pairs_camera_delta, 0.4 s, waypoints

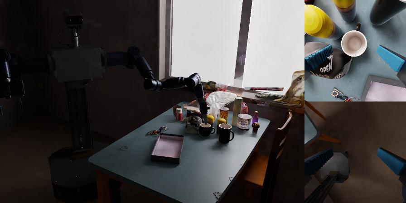R -759 52 1446, 14 99 10, -91 17 -37, 92. L 355 124 1823, 24 91 34, 2 35 -94, 92. Base. Camera 862, 0 -94 -34

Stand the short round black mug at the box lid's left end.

R: position x=+0 y=+0 z=+0 | L: position x=-2 y=+9 z=+7 rotation rx=+0.0 ry=+5.3 rz=+2.1 grip=-1 | base forward=+0 left=+0 turn_left=+0.0
